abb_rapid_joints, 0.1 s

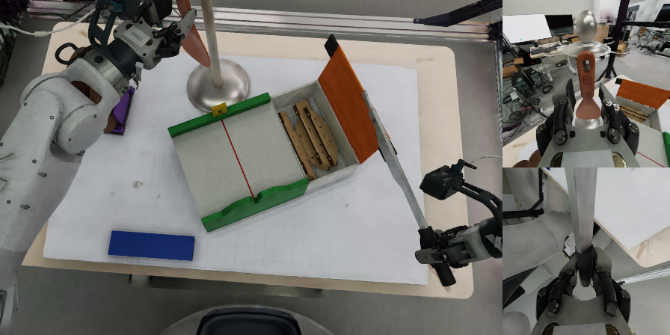R joints 36 -11 -40 -113 36 -2 78, 294 -232 200, -16 56 -81, 45 -69 -57, 13. L joints 56 -51 -61 -89 37 -14 -14, 631 182 339, 81 -59 -1, -59 -81 0, 43. Camera 192 37 906, 31 2 -95, 8 -100 0
T_ROB_R: MoveAbsJ [35.7,-11.1,-40.3,-113.4,36.1,-2.5,77.8], vmax, fine, tool0;
T_ROB_R: g_MoveTo 13.2;
T_ROB_L: MoveAbsJ [55.7,-51.1,-61.5,-88.7,36.9,-14.2,-14.1], vmax, fine, tool0;
T_ROB_L: g_MoveTo 43.4;

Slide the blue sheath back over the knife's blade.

T_ROB_R: g_MoveTo 0.0;
T_ROB_L: g_MoveTo 43.8;
